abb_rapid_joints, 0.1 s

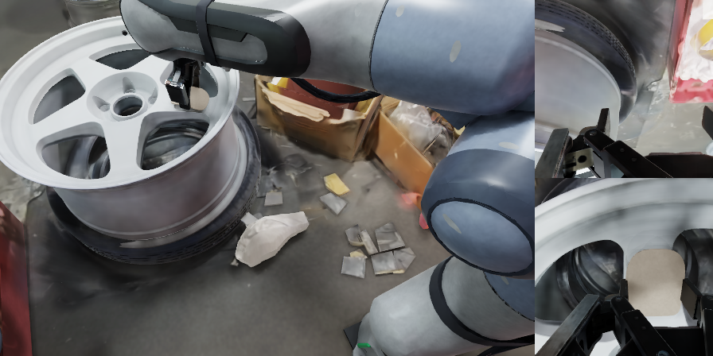R joints -7 0 31 -103 4 112 -32, 541 -46 393, 11 11 -99, -82 57 -3, 54. L joints 3 -62 7 -159 3 126 9, 352 356 402, 49 0 -87, 2 100 2, 88. Camera -2 3 884, 51 -20 -84, -38 -93 0
T_ROB_R: MoveAbsJ [-7.0,-0.2,30.9,-103.2,3.8,111.6,-32.4], vmax, fine, tool0;
T_ROB_R: g_MoveTo 53.7;
T_ROB_L: MoveAbsJ [3.4,-62.1,7.0,-158.6,2.8,126.1,8.9], vmax, fine, tool0;
T_ROB_L: g_MoveTo 87.7;

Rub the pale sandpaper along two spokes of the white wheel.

T_ROB_R: MoveAbsJ [-7.8,-1.0,29.8,-102.6,7.2,109.5,-42.1], vmax, fine, tool0;
T_ROB_R: g_MoveTo 13.5;
T_ROB_L: g_MoveTo 87.8;
